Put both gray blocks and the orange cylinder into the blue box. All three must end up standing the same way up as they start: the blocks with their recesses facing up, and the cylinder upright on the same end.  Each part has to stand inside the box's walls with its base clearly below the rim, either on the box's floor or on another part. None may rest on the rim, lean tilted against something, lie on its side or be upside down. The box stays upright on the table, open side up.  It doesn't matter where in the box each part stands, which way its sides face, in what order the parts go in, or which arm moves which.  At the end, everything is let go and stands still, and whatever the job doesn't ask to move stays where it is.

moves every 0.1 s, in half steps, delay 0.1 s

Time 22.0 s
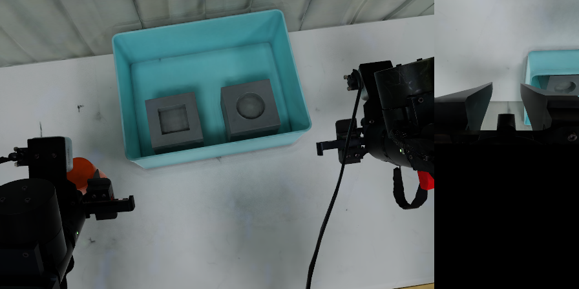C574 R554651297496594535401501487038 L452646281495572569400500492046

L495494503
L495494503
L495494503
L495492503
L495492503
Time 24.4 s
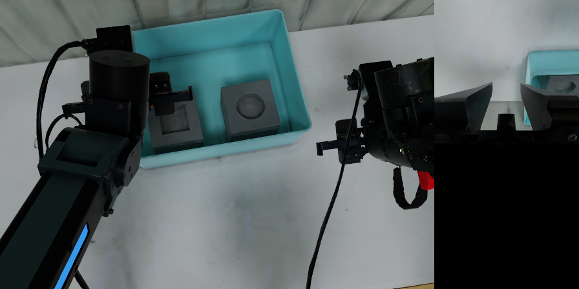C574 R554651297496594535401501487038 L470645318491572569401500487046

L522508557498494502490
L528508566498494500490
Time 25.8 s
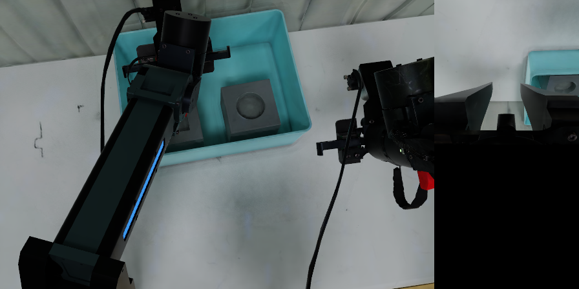C574 R554651297496594535401501487038 L482667342488572568402500482046

L495552503
L496540501
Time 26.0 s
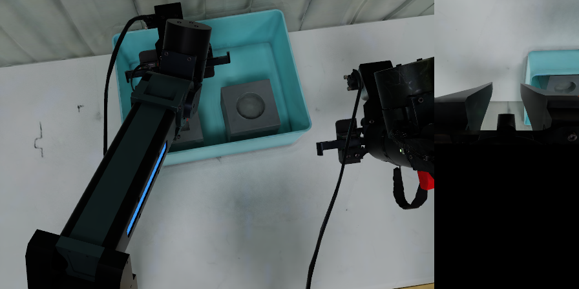C574 R554651297496594535401501487038 L482671343488572568402500482046

L494534499
L494520499498498502519
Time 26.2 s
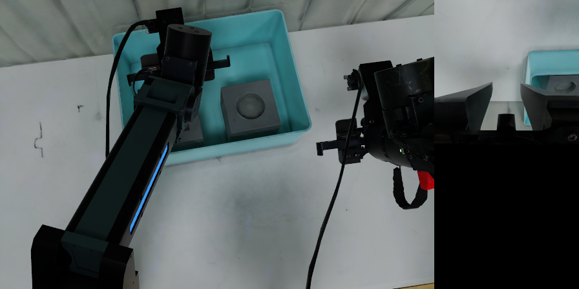C574 R554651297496594535401501487038 L482674343488572568402500482046

L494514499500498502519
L494512499498498502517
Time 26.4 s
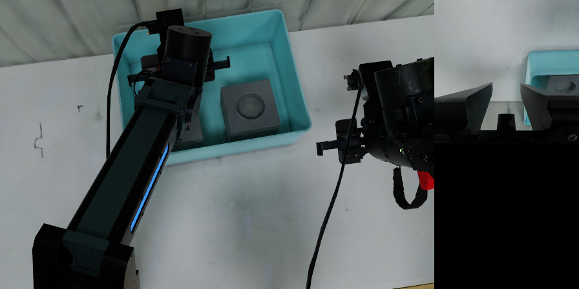C574 R554651297496594535401501487038 L482674343488572568402500482054

L494514499
L494514497
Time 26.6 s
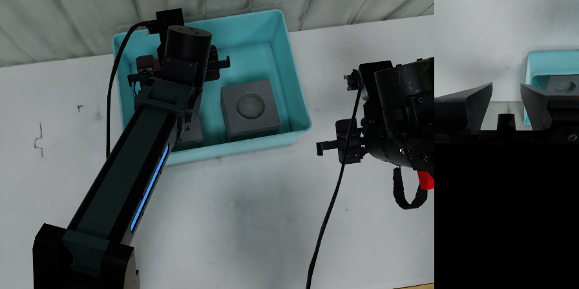C574 R554651297496594535401501487038 L482674343488572569402500482063

L495518495
L495518495
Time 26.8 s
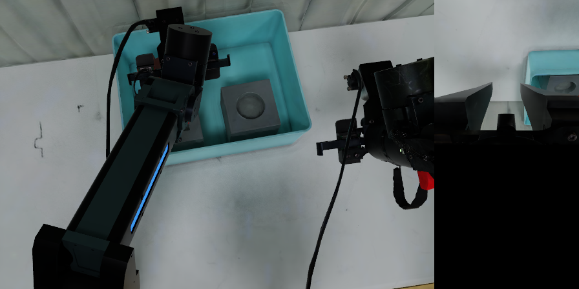C574 R554651297496594535401501487038 L482673343488571569402501482063

L493500495
L495484495
L496460487
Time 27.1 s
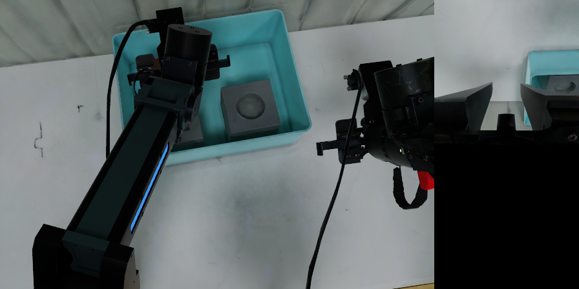C574 R554651297496594535401501487038 L482673343488572568402500482063

L497436483
L501430472
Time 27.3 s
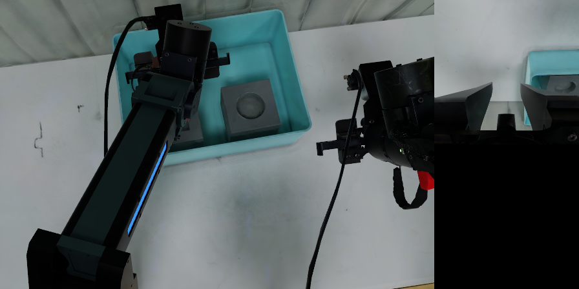C574 R554651297496594535401501487038 L482668342488572568402500482063

L503438460
L504452458
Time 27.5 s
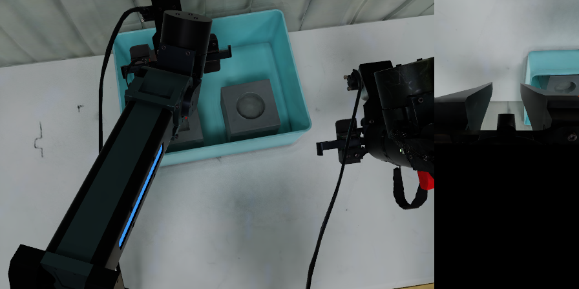C574 R554651297496594535401501487038 L482660340488572569402501482063

L503456464
L499470473
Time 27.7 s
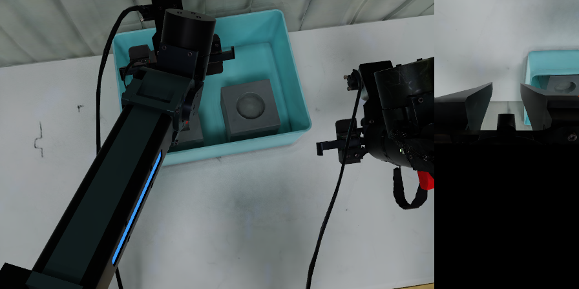C574 R554651297496594535401501487038 L483656337488572569402500483063

L498482479
L497498485
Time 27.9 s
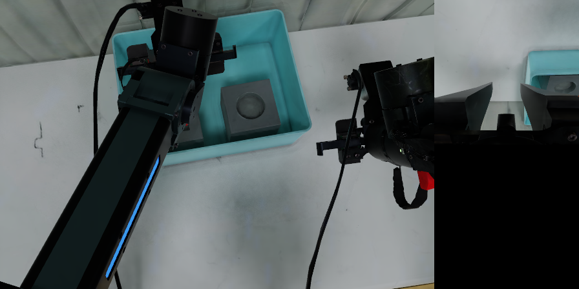C574 R554651297496594535401501487038 L484651335488572569402501482063

L496506491
L495508495
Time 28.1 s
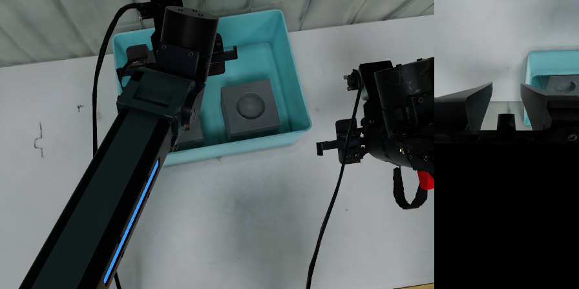C574 R554651297496594535401501487038 L484650334488572569402500482063

L495508495
L494508497
L494508497
L494508497
L494508497
L494508497
L494508497
L494508497
L494508497
L496506497
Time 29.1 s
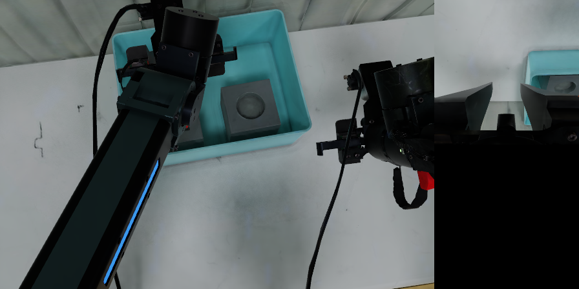C574 R554651297496594535401501487038 L484650333488572568402500482063

L496506497
L498504500
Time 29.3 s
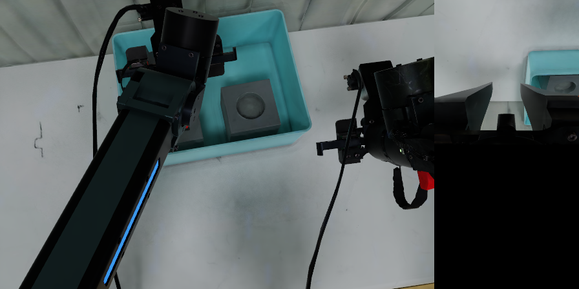C574 R554651297496594535401501487038 L483650333487572568402500482063

L498504500
hold
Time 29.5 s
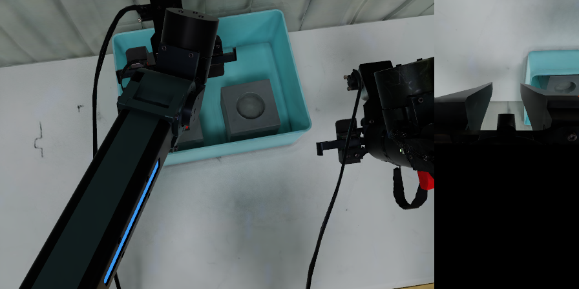C574 R554651297496594535401501487038 L483650333487572568402500482063

hold
hold
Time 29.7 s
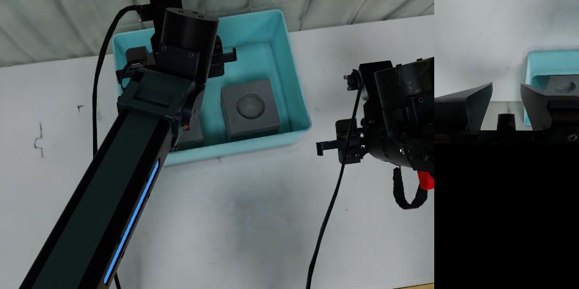C574 R554651297496594535401501487038 L483650333487572568402500482063

hold
hold
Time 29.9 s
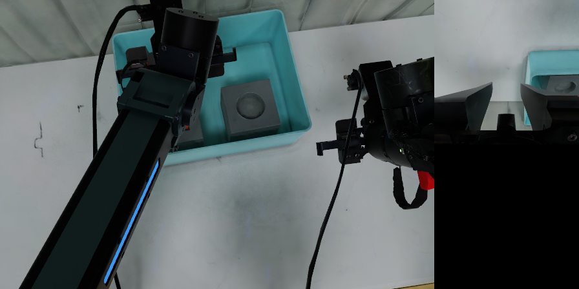C574 R554651297496594535401501487038 L483650333487572568402500482063

hold
hold
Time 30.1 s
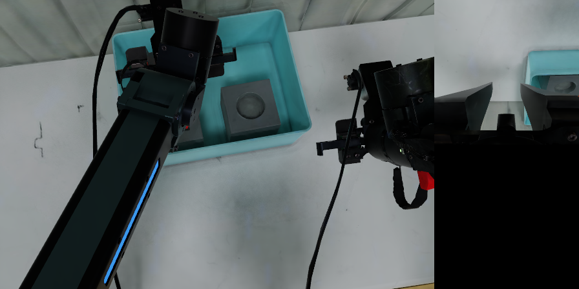C574 R554651297496594535401501487038 L483650333487572568402500482063

hold
hold
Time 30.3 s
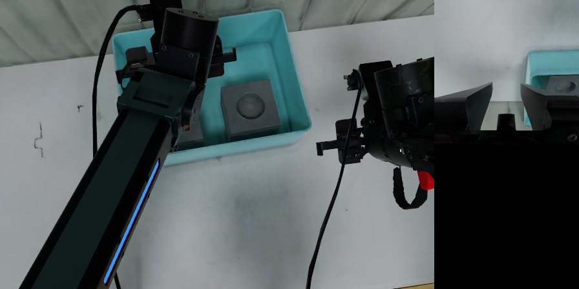C574 R554651297496594535401501487038 L483650333487572568402500482063

hold
hold
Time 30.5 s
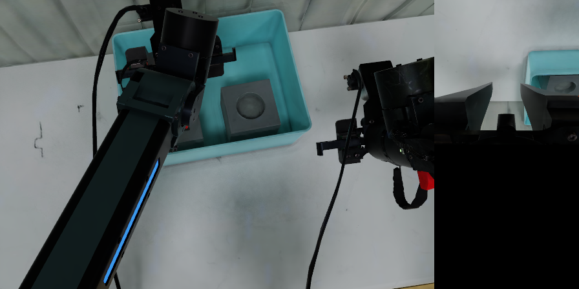C574 R554651297496594535401501487038 L483651333487572568402500482063

done
